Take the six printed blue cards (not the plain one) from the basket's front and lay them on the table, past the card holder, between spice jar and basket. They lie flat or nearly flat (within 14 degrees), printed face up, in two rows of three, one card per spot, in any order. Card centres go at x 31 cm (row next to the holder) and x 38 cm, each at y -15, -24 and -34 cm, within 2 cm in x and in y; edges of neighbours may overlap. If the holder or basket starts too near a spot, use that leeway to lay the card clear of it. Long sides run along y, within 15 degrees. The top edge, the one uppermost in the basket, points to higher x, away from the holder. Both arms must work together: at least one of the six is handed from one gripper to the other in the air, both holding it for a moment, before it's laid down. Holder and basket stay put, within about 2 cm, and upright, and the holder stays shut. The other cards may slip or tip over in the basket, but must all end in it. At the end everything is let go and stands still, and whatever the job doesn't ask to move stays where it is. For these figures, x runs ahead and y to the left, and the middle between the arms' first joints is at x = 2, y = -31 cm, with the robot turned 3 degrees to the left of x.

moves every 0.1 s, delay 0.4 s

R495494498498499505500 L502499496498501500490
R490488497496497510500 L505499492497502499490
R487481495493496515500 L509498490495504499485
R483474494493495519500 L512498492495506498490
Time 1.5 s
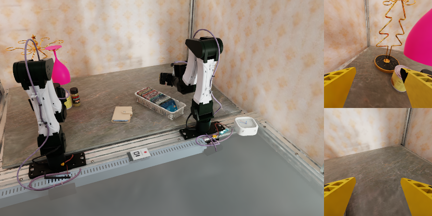C532 R512648572478521595597512520093 L363641509434506575575496566093

R479473492491494521500 L517502496493510498485
R477477489489493521500 L522507499490513497490
R478481485486493521500 L529509503489517496487
R479482483484493521500 L534509505489520496492
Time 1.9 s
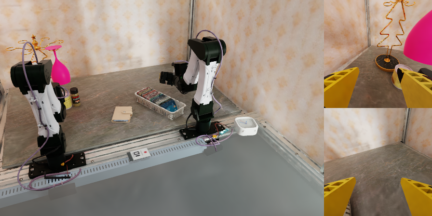C532 R512646571476524594596520519093 L364639506434507575575496566078

R480483480483493521500 L539509507489522495489
R481484477482493521500 L542507509489524495493
R483487473480494520500 L546502509490526495490
R484488471479494520500 L548496510492527494494
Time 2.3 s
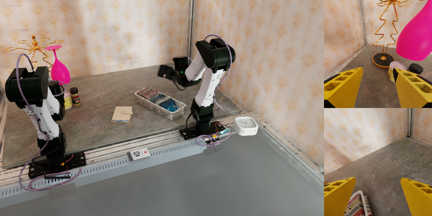C532 R508640568468527591590539520093 L369638505442512581581498559061

R486489468478495519500 L550491508493529494492
R488491466477496518500 L552490506492530493495
R489493464476497517500 L554489502492530493494
R491495462475497517500 L555488499492530493500
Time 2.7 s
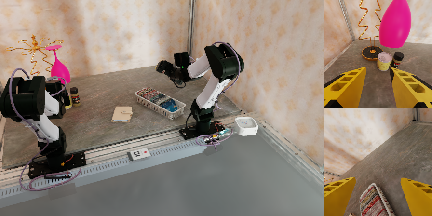C532 R505636561459534585580558515093 L379640507461523589591498541049

R493497461474498516500 L554488495492530493500
R495498461474498515500 L551487492493528493500
R495497470481498511500 L538488493495522495500
R496497471482499510500 L535488493496520495500
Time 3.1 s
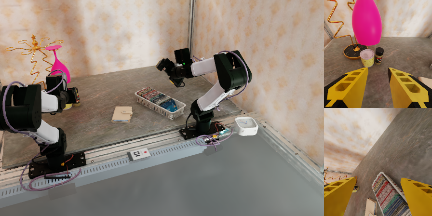C532 R503635553452543576569572502093 L392638509486531594598493516041

R496496472483499509500 L531487493497518496500
R496493472484499509500 L530484494498517496500
R496490480489499507500 L524483496500514497500
R497491482491499506500 L520483497501512497500
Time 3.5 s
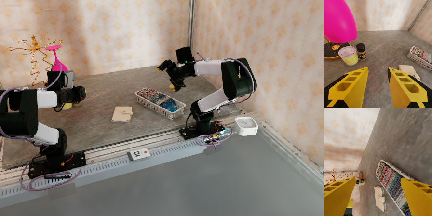C532 R504637543447553566560579485093 L404637508510538592599486495040

R497491483492499505500 L518483497502510498500
R497489484493498506500 L517483498502510498500
R496488485494498506500 L516482498502510498500
R496488486494498505500 L515481499502509498500
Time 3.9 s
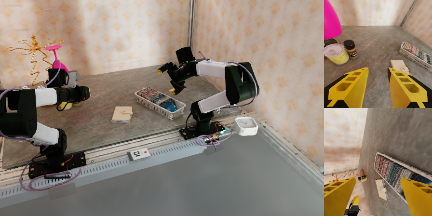C532 R504638537445559559555579473093 L410637506522542588597481485040

R497488487494499505500 L515482499502509498500
R497488487495499505500 L514483499502509499500
R496487489496498505500 L512485499502507499500
R496487492498498504500 L510486500503506500500
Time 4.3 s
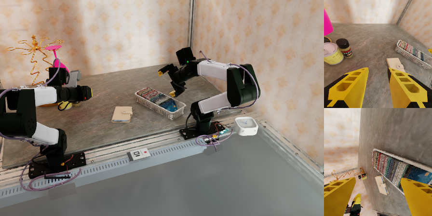C532 R505640534444562555553577466093 L413636506528544586596479480040

R495487494499498504500 L508487501503505500500
R496486496500498504500 L507487501503505500500
R495486496501498504500 L507486501503505500500
R495486496501497503500 L507487501503505500500
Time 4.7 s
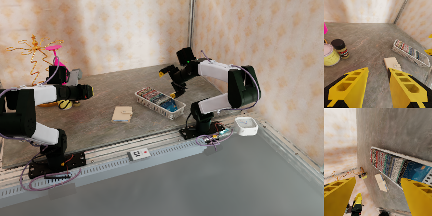C532 R505640531444564552552576461093 L415635505532544584594477477040

R496486497501498503500 L506486502504504500500
R496486497502498503500 L506486502504504500500
R495486497502498503500 L506486502504504500500
R496486497502498503500 L506486502504504500500
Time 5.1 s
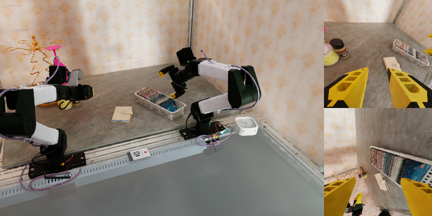C532 R505640531444565551551576460093 L416635505532544584594477476040

R496486497502498503500 L506486502504504500500
R496486498502498503500 L506486502504504500500
R496486498501498503500 L505487502504504500500
R496486498501498503500 L504491501503503500500
R496486498502498503500 L502495500
R496485498502498503500 L501497500
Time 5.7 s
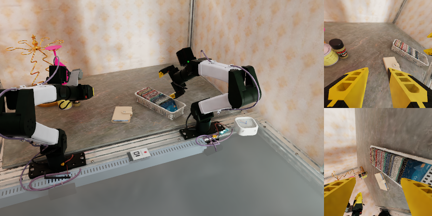C532 R505640531444565551551576460093 L416635505533544584594477475040

R496486498502498503500 L501497500
R496486498501498503500 L501497501
R496486498501498503500 L500497501
R496486498501498503500 L500497501
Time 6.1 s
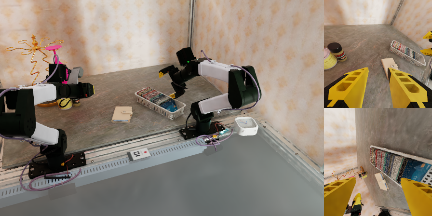C532 R505640531443565551551576460093 L417633505535542584593477472040

R496485498502498503500 L500497501
R496485498502498503500 L500497501
R497488498501498503500 L500497501
R497491497 L500497501
R498491497
R498491498
R498491498
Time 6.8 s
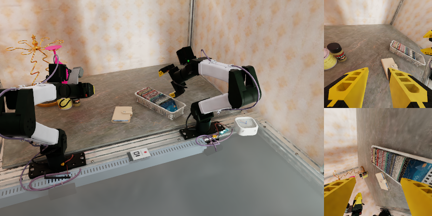C532 R504639531443564551551577461093 L417632505536542584593477472040

R498491498
R498491499
R498491499
R498491499
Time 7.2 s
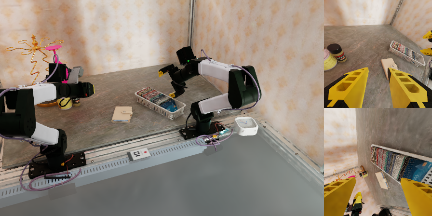C532 R504639530442564550551577461093 L417632505536541584593477472040

R498491499
R498491499
R498496499499499500500 L513497506500503499495
R498502499497499499500 L527494513500507497495
R499503499497499498500 L525493513500506497500
R500507499495499497500 L526493516501504496500
R500511499493499496500 L529494516500503495500
R499509499494499497500 L526490514502503495500
R499509499494499497500 L527492515501502495500
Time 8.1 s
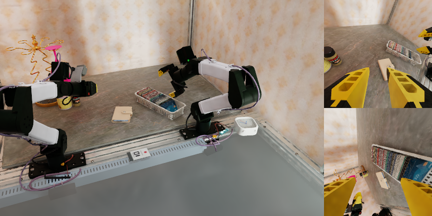C532 R504638530442564550551577461093 L423631507542542581591477465036

R500509499494499497500 L529496515501501496500
R499509499495499497500 L529498513500501496500
R500510499494499496500 L531500512500501496494
R500510499494499496500 L531500511499501496494
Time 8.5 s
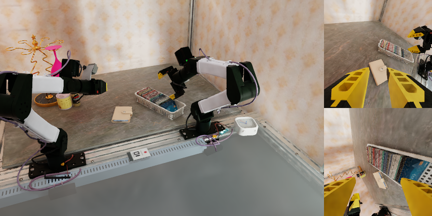C532 R504642530444569546553572456093 L433631510551542575586474457036

R500509499494499496500 L532500511499501496500
R500506499496499497500 L533502509499501496500
L534504507499501496500
L534505506499501496500
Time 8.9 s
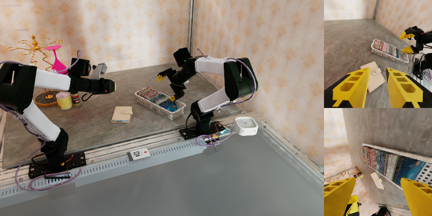C532 R504645530446573542556568452093 L444632512557542570582471450032

L536506504498501496500
L536506502498501496500
L536506501499501496500
L532507500499501497500
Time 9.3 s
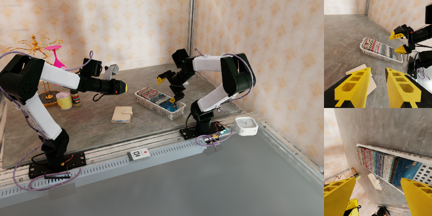C532 R504648530449577538558564449093 L457635513564543563576468444031

L527506501499499497500
L522504502499498497500
L518503503499497497500
L514504503499497497500
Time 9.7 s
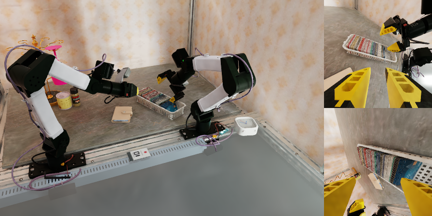C532 R504648530449577538558564449093 L471638511570544556571465439031

L511504504499497498500
L507503504499496498500
L502504504499496499500
L498506503498496500500
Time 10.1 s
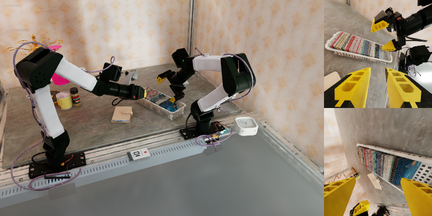C532 R504648530449577538558563449093 L479640509573543552567463436031

L496509502498496501500
L495512501497497502500
L494513500496497503500
L494513500497497503500
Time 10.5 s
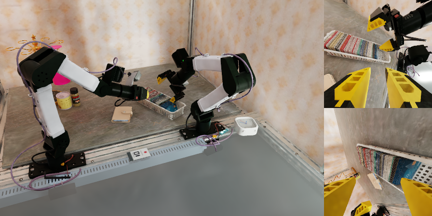C532 R504648530449577538559563449093 L481640509574543551566463435031

L495513500496497502500
L494513500496497502500
L495513500496497502500
L495513500496497502500
L495513500496497502500
L495513500496497502500
L495513500496497503500
L495513500497497502500
L495513500497497503500
L495513500497497503500
L495513500497497502500
L495512500497497502500
R500507499497500498500 L505510511497498502500
R501514499494500496500 L515507521497499502500
R501516499493500496500 L520504526498500502500
R502521498491500495500 L523503525
R502521497491500495500 L525507522497502502500
R502521496491500494500 L525516517497502502500
R503521496491500494500 L523522511497501502500
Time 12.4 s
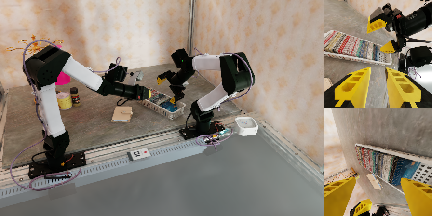C532 R504650530450579535560561448093 L484641512574544551566462435031

R503518497493500495500 L519524502498501502500
R503514497494501496500 L518519501
R502507498497500498500 L514512504
R501503499 L512507507503498497500
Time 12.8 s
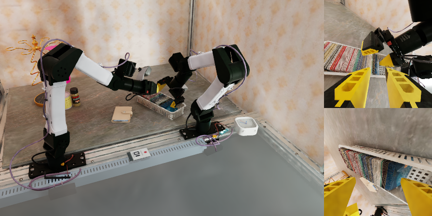C532 R505657529456586525564550441093 L492641521575544550566462435031

L510506508503497497500
L509506507503497497500
L507505506502497498500
R501502499 L503504505501496499500
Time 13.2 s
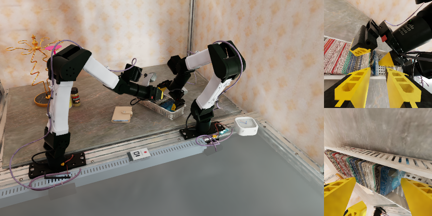C532 R505661528459589520565544438093 L497648520575547546565462434031

R501502499 L499504505500496500500
L497506504499496500500
L497507504499496500500
L497507504499496501500
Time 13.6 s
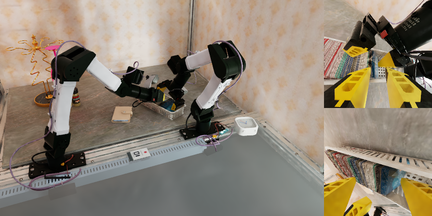C532 R505661528459589520565544438093 L499650521576546546564462433031

L497507504499496501500
L497507504499496500500
L497507504499496500500
L497507504499496501500
L497507504499496501500
L497507504499496500500
L497507504499496500500
L497507504499496501500
L497507504499496501500
L497507504499496500500
L497507504499496501500
L497507504499496501500
L497507504499496500500
L497508504499496501500
L497507504499496501500
L497507504499496500500
L497507504499496500500
L497507504499496501500
L497507504499496501500
L497507504499496500500
L497507504499496500500
L497507504499496501500
L497507504499496501500
L497507504499496501500
L497507504499496501500
L497508504499496501500
L497507503499496500500
L498506502
L498503501
L499504501
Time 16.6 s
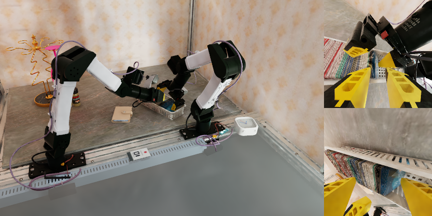C532 R505661528459589520565544438093 L499651521575546547564462433031

L499504500
L499504500
L498504500
L499504500
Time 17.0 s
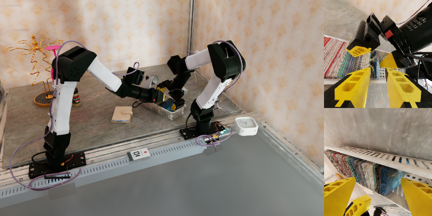C532 R505661528459589520565544438093 L499651521575546548566462435031

L499504500
L499504500
L499504500
R500499500501500500460 L499508500499499501492
R500498501501500501460 L499511500498500502492
R499495501502500501474 L499514499497500502491
R498492503504500502494 L498513499497500502495
R498490504505500503490 L498511500
R497489505505500503493 L498509500498500502500
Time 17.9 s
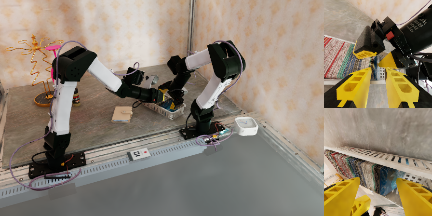C532 R505662527459589519566543438065 L499652522574546549566462435026

R497489506506500503490 L499507500
R496488507506500504494 L499504499
R496487508507500504490 L499505500
R495486508507500504493 L499504500
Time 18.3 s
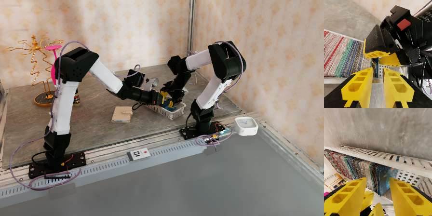C532 R506661527459589519566543438045 L499655522573549548567462436020

R495485509508500505489 L499504500
R494485510508500505493 L498504500
R494488510507500504494 L499503500
R494491510506500503500 L499502500499500501500
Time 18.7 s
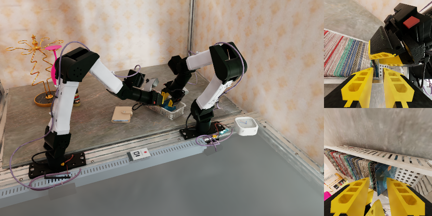C532 R506661526459589519566543438033 L499656522573549548567462436020

R494491510506500503500 L499502500499500501481
R494491511506500503500 L499502500499500501481
R494491511506500503500 L499502500499500501494
R494491511506500503500 L499502500
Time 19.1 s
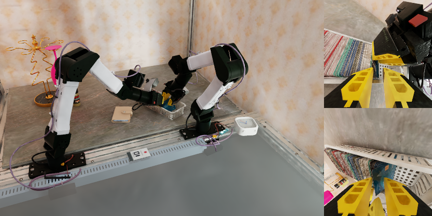C532 R506660526459589520565544438024 L499656522573549548567462436020

R494491511506500503500 L498502500
R493491511506500503500 L499502500
R494491511506500503500 L499502500
R494491511506500503500 L499502499
